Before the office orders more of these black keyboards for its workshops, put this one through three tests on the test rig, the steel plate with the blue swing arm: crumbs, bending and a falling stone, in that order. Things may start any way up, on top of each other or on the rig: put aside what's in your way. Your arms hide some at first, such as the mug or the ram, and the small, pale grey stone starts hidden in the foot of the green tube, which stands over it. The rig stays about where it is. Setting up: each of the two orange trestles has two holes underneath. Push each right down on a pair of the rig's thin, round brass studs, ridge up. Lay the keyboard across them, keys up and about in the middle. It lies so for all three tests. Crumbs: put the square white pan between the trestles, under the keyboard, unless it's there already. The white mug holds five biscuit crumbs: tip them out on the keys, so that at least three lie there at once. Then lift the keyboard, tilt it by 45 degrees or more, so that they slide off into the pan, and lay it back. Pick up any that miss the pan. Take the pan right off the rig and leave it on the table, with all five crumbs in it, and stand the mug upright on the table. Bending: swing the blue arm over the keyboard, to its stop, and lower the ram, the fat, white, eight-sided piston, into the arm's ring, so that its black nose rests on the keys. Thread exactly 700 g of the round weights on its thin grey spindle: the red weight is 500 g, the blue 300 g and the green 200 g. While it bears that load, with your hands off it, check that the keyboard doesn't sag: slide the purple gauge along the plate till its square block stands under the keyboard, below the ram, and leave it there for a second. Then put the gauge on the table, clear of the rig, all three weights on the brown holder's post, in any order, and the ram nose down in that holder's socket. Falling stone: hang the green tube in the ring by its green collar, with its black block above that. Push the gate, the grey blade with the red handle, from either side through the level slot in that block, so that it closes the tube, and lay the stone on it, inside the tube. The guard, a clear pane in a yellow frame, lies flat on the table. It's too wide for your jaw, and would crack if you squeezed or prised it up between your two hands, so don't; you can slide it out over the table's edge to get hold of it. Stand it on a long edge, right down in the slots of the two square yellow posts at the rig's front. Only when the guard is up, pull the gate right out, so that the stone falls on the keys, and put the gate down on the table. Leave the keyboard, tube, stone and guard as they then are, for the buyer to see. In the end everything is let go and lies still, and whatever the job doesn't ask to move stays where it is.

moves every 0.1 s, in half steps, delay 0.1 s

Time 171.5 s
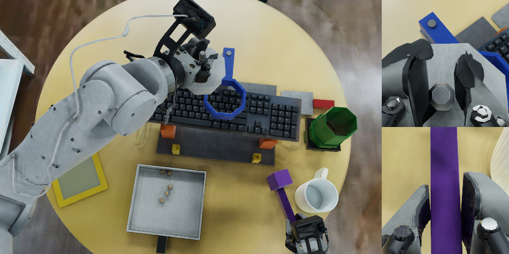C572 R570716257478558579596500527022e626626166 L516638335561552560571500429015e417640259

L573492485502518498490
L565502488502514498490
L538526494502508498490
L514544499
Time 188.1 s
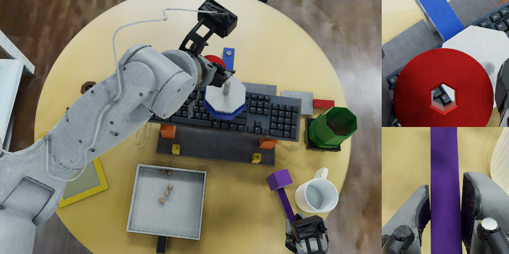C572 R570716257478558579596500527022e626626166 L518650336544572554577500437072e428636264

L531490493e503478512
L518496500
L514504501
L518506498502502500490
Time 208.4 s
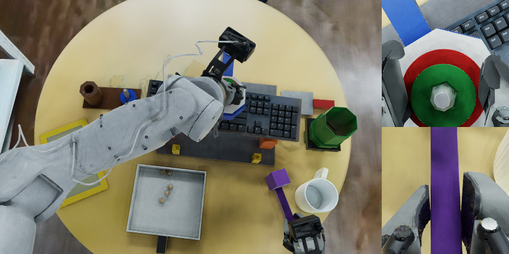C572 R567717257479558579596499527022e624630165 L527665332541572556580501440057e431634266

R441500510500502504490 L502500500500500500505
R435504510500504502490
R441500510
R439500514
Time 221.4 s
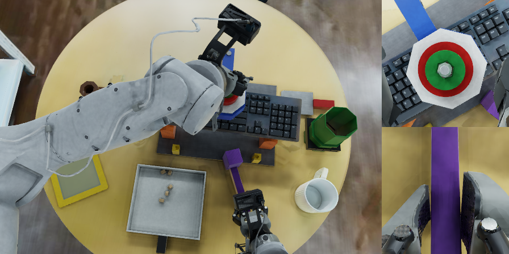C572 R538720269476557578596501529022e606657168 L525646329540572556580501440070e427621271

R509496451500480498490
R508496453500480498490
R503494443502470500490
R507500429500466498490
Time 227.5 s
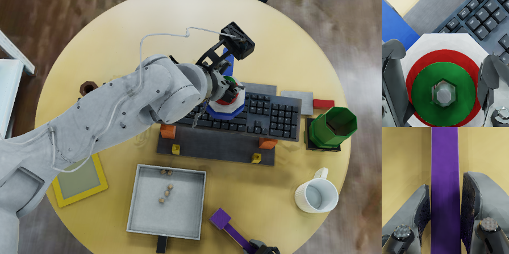C572 R540725238441557557569500572021e623634167 L527662332556571543562498422047e424629267

L502476502
L502476502
L502474502
L502474504
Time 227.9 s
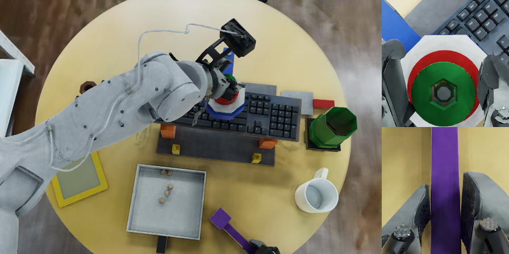C572 R540725238441557557569500572021e623634167 L527659332556571543562498422047e424628268

L502474504
L504474502
L504476502
L504482502
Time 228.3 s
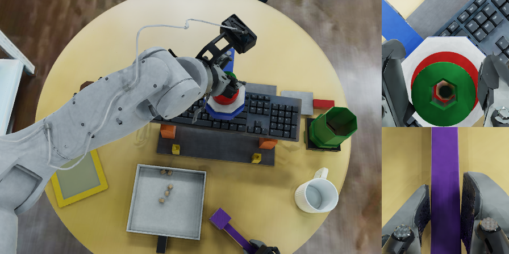C572 R540725238441557557569500572021e623634167 L527657332556571543563498422047e424627268

L504486500
L504488500
L504488500
L504488502
L504488502
L502492500
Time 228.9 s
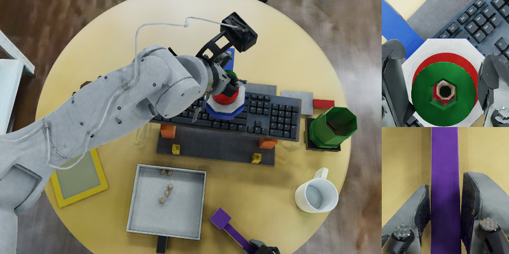C572 R540725238441557557569500572021e623634167 L527656332556571543563498422047e424626268

L502496500
hold
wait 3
R500502500498498500525 L498474500
R500502500498498500525 L496450500
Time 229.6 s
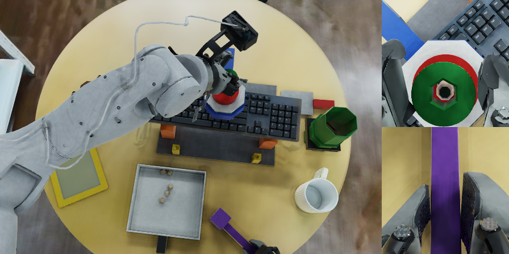C572 R540725238440557556569500572023e623634167 L528655332556571543562498422047e424626268

R502500500500500500521 L473474511502496500490
R498496500502500500505 L447514517502492502490
R498496500 L435542518498490502490
R496498498 L439544514498492500490
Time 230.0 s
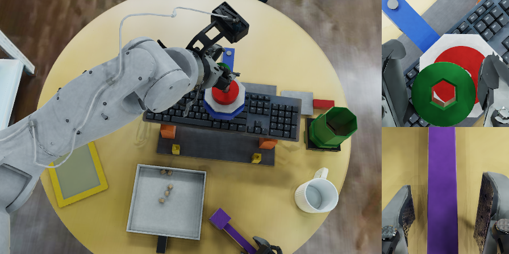C572 R540725238441557557569500572045e623634167 L520653335554570546565499424047e419625267

L439546514500494500490
L439548514500494502490
R504478496 L441548514500492502490
R509458491 L441548514500492502490
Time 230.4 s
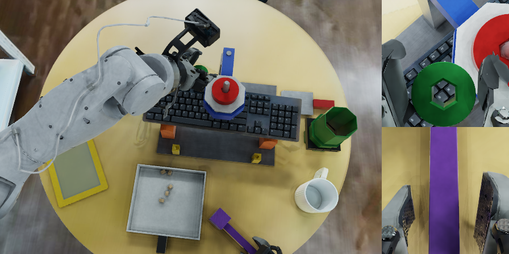C572 R540724238441558556569500573045e624633167 L510660338552570548569499427047e412628263

R513450489 L441548514498492502490
R518452500500502500500 L441548516498492502490e473524474
R523452510500506500500 L439548516500494500490e475524472
R524452516502506500500 L439552514500492500490
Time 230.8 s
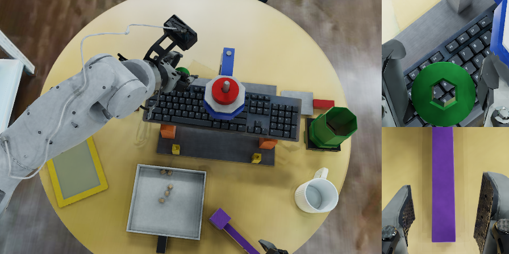C572 R544714237442558557570500571045e628622170 L498669341550570551572499431047e406631259

R527460526504508502509 L437552514498492502490
R532468539504512502509 L439550514498492502490
R534474545504514500505 L439548514500492500490
R533474551506514499507 L439550514498492500490
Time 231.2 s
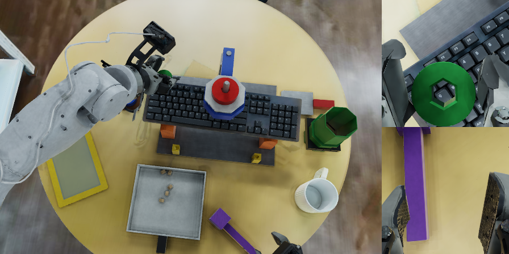C572 R549708242445556562575500566053e630615174 L487677344547570554576499435047e402633255

R533474553506514501506 L439550514498492502490
R535476553506514501500 L439548514500492502490
R537478555506514499507 L439550514500494502490
R537478555504514500507 L437552514498492502490
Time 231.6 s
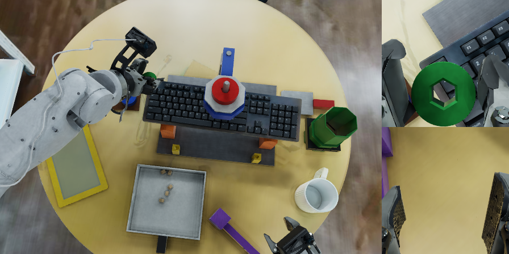C572 R555704252451554569581500558060e631613175 L476686347544570556579500438047e398634251

R537476555504514500505 L437550514498492502490
R537478555506514499507 L439548512498492502490
R537478555506514499506 L437550514500492502490
R537478555506514501500 L439548514500492502490
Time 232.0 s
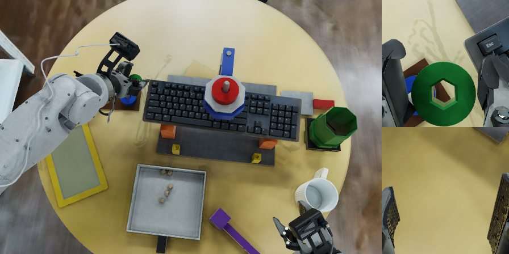C572 R562699262458552574587499550069e631612176 L465695351541570558582500443047e397635249

R540474558506516501507 L453550509
R542474562506518501507 L466552505
R535476553506514499505 L480546500498498500490e511520493
R535476553504514500507 L490528497e507516493
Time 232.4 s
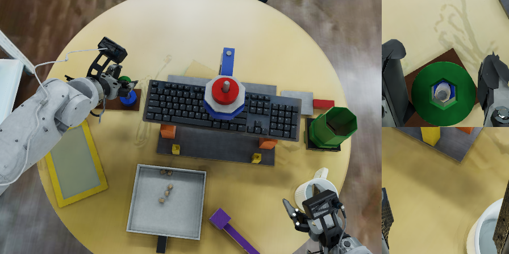C572 R569695272465549580591498541077e631613176 L456703353539570560584501445047e397637248

R540476558504518502507 L498510496
R535476553506516501500
R535476551506514501507 L500504496
R540474556506516501506 L500504498
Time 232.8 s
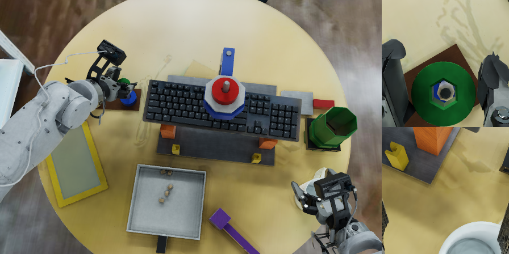C572 R576691282473547584595498531085e630616176 L455705353538570560584500446047e398639247

R537474553506516501500 L500504498
R535474553506516501507
R540474558504516502507
R537474553506514501505
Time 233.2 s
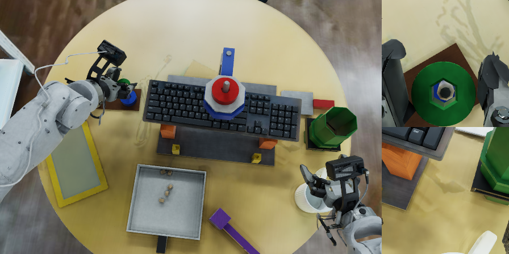C572 R584687293483545588598499519095e629623176 L455706353538571560584500446047e398639247

R537472555506516501507
R540474558506518501506
R535472553506514501500
R537474553506514501507
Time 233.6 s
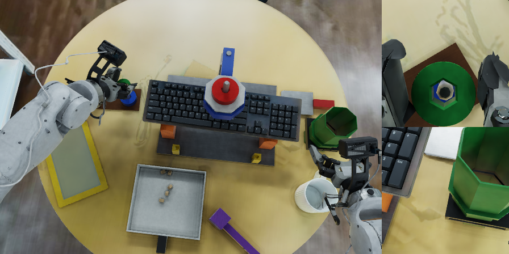C572 R589683302491542590599499510101e627631177 L455706353538571560584500446047e398639247

R539474552506516499507
R535476549504514502505
R519484528502508502500
R516488525502508500506
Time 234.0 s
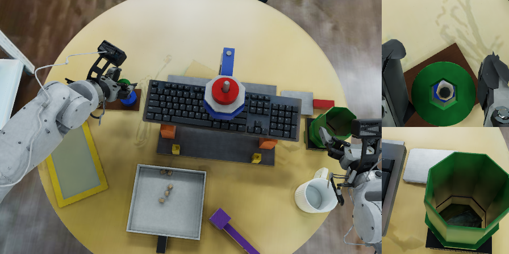C572 R596678312499540592600500501108e624637181 L455706353538571560584500446047e398639247

R518490524502508500506
R516490525504506502500
R516492521502506500500
R512494517
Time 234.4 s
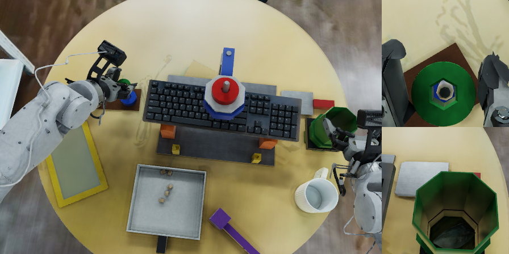C572 R599677315503539592600500497114e623640183 L455706353538571560584500446047e398639247

R511492515502504500500
R511494513502504502500
R509496511502504502500
R509496511502506500500
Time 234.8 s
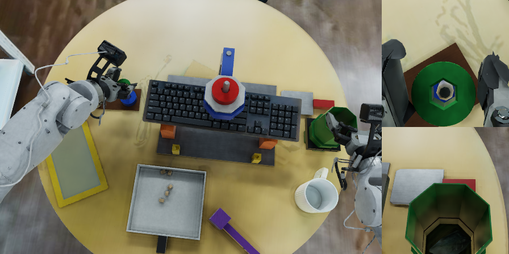C572 R601676318505538593600501495114e622641185 L455706353538571560584500446047e398639247

R509496509
R505498506
R502500502
hold
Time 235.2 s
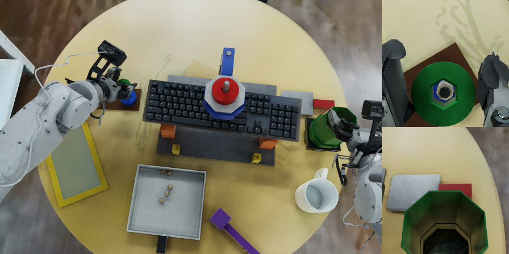C572 R602675319507537593600500493114e622642186 L455706353538571560584500446047e398639247

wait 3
L500504496
L497508490
L497506492
L496508498
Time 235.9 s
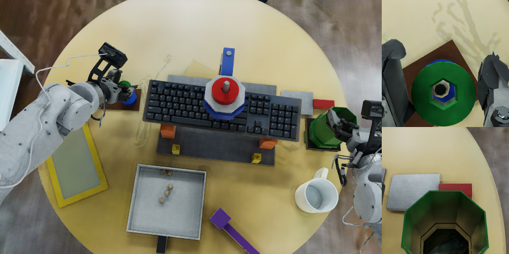C572 R602675319507537593600500493114e621642186 L456707351539571559584500445047e397639246

L496510502
L496510500
L500512500
L500512500
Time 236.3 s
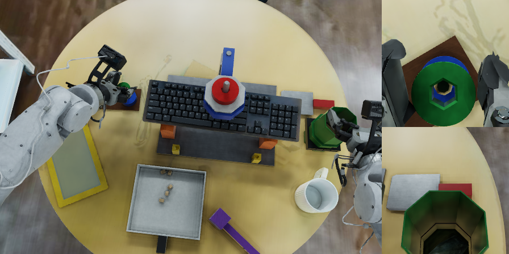C572 R602675319507537593600500493114e621642186 L455709352538571559584500446047e398640246

L500512500
L500514498
L500516498
L500514500
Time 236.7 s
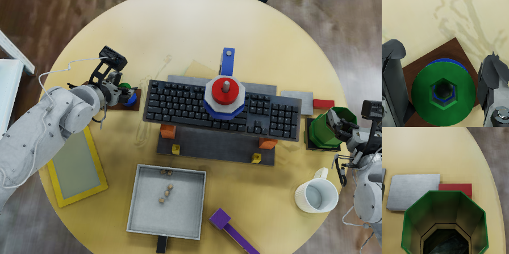C572 R602675319507537593600500493114e621642186 L455711352538570560584500446047e399640246

L500514500
L500516500
L500512500
L500512500
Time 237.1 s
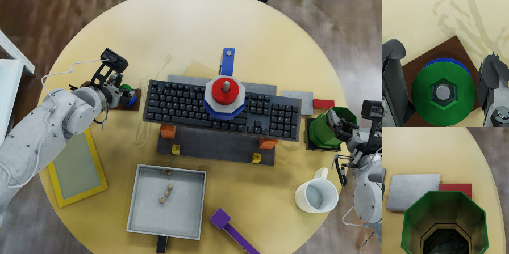C572 R602675319507537593600500493114e621642186 L455714352538571559584500446047e400641247

L500514500
L500512500
L500510502
L500512502
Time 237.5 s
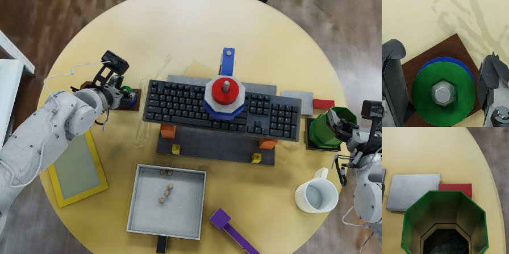C572 R602675319507537593600500493114e621642186 L455716352538571559584500446047e401642247

L500512500
L500510500
L500512502
L500512502
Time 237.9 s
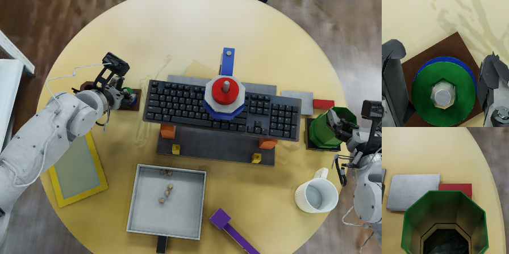C572 R602675319507537593600500493114e621642186 L455718352538571559584500446047e402643247

L500506500
hold
hold
hold
L500500500502500500525
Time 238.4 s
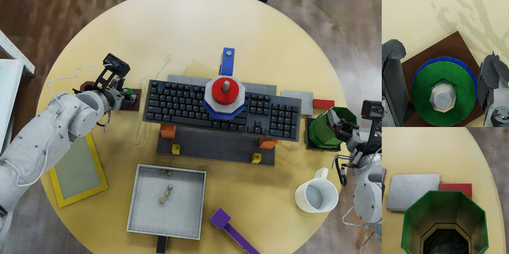C572 R602675319507537593600500493114e621642186 L455720352538571559584500446047e403643247

L500500500500500500525
L498500500500500500522
L498500500500500500505
hold
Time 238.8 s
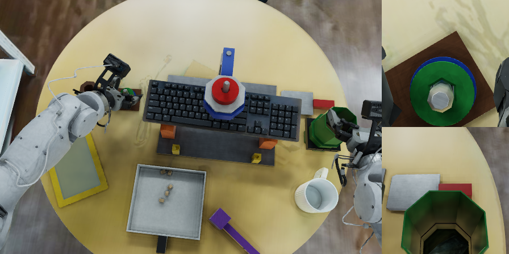C572 R602675319507537593600500493114e621642186 L456720352539570560584500446070e402643247

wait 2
L498462498
L498424496
L508400497
L522398494
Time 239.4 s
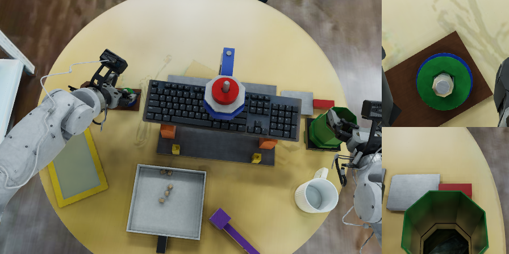C572 R602675319507537593600500493114e621642186 L455711351538571559584500446070e398640246

L545402488502504498506
L559402484502504498506
L569404483502504498508
L573406483502506500505
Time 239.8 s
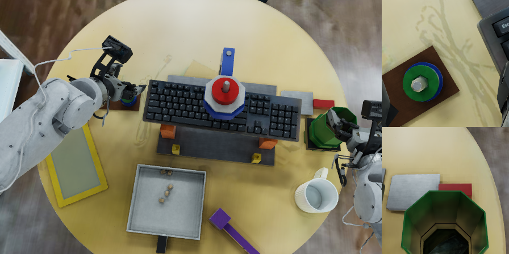C572 R602675319507537593600500493114e621642186 L465690347539571558583500444077e395636247

L575408483502506500507
L576406481502506498505e522500520
L578408480502506498507e528502523
L580412480502504496505
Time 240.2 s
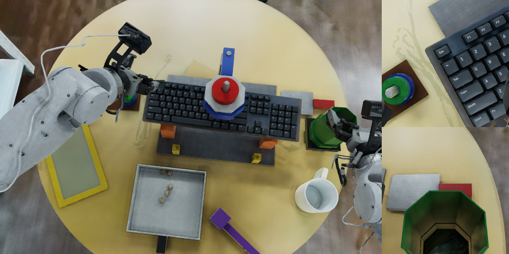C572 R602675319507537593600500493114e621642186 L477675344541572557581500442084e397634251

L588420477502506498506
L592426477502506498500
L586442478502506498500
L574458479
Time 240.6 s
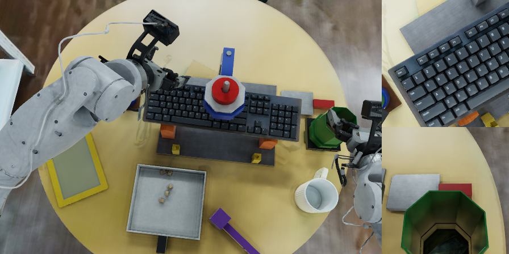C572 R602675319507537593600500493114e621642186 L495660339544571556579499439090e406633258

L568466479500504500500
L572470479500506500500
L572474479
L566480480502504498500
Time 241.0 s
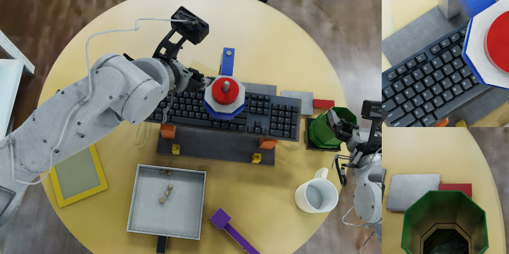C572 R602675319507537593600500493114e621642186 L509654335545571555578499437090e414631262

L545486486
L535488491500502500500
L533490491
L535488491
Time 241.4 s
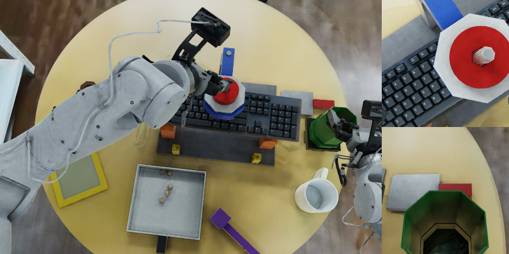C572 R602675319507537593600500493114e621642186 L517651332546570554577499436090e420631265

L527492491500502500500
L524494494
L520494494
L516494494
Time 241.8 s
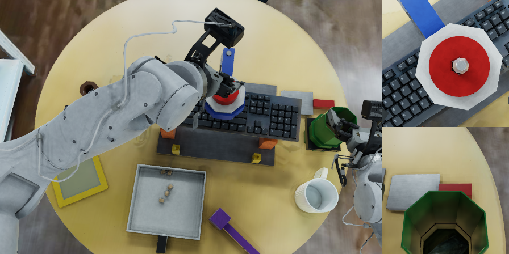C572 R602675319507537593600500493114e621642186 L521650331547570554576499435090e423630266

L516494496500502500500
L516496496
L516496494
L510498495
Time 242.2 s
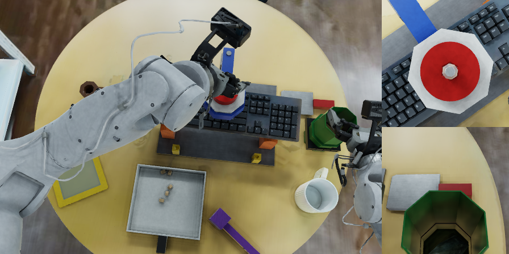C572 R602675319507537593600500493114e621642186 L524649330547570553575499434090e425629267

L504498498
hold
hold
L504528504
L509554509
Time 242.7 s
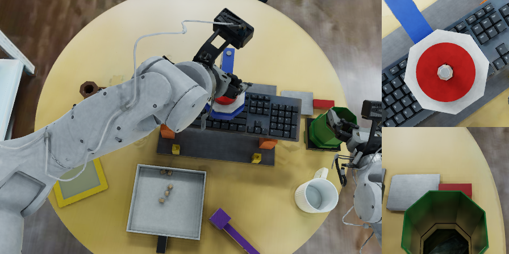C572 R602675319507537593600500493114e621642186 L524650331547570553576499435090e426630267

L509570507
L507560505
L504540502
L504532502
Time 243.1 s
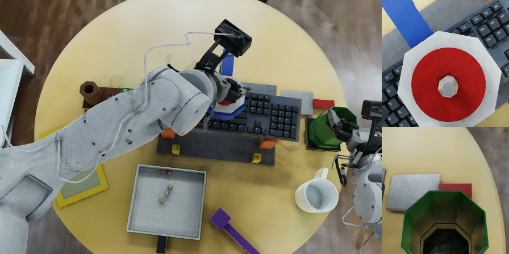C572 R602675319507537593600500493114e621642186 L526661332547570553576499435090e427634265

L506528501
L504530502
L504520500
L502516500
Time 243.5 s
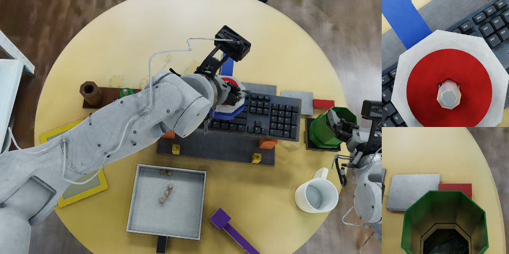C572 R602675319507537593600500493114e621642186 L526665333547570553576499435090e427636264

L504514500
L504518500
L504518500
L504518500
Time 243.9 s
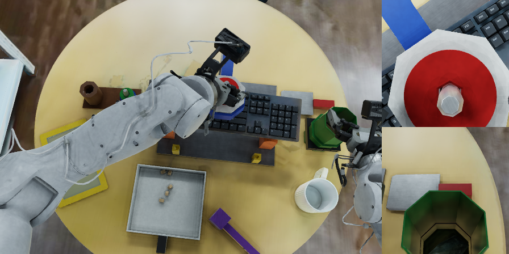C572 R602675319507537593600500493114e621642186 L526668334547570553576499435090e428637264

L504512500
L502506498500500500460
L502502498500500500460
L502502498500500500460
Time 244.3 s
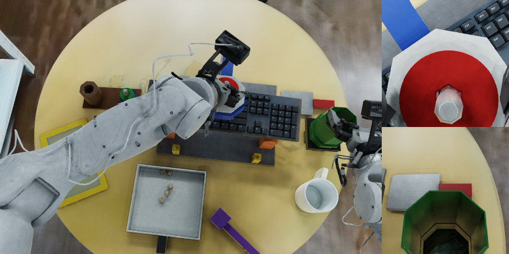C572 R602675319507537593600500493114e621642186 L527670333547570553576499434075e428637264

L496502502500500500460
L496502502500500500460
L498504502500500500460
L498502502
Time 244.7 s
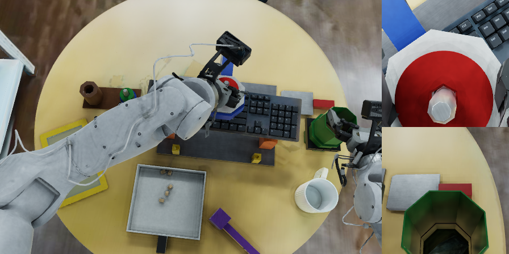C572 R602675319507537593600500493114e621642186 L527670333548570553575499434072e428637264

L498502502
L498502500
L498502500
L498502502
L498502502
L498502500
L496502500
L498498502
L498494504
L500488504
L501484506
L501480506
L501474506
L503472506
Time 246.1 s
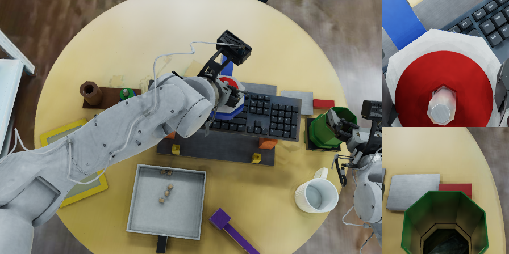C572 R602675319507537593600500493114e621642186 L527669333547571552575499434072e428637264

L503470506
L503470506
L503470506
L505470506
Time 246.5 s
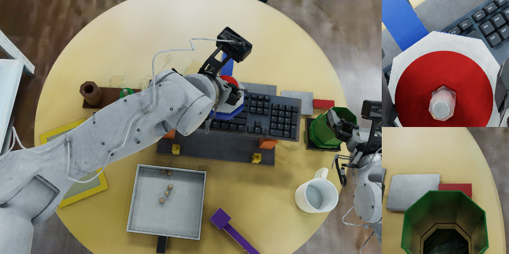C572 R602675319507537593600500493114e621642186 L527667333547571552575499434072e429636265

L504470504
L504470504
L504470504
L504470504
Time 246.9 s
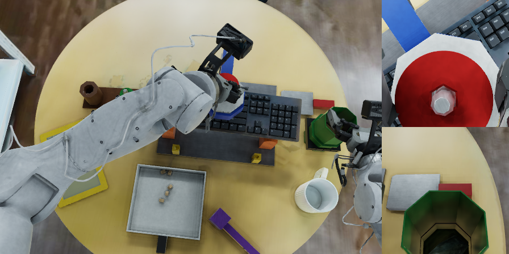C572 R602675319507537593600500493114e621642186 L527664334547571552575499434072e429634265

L504470504
L504470504
L504470504
L504472502
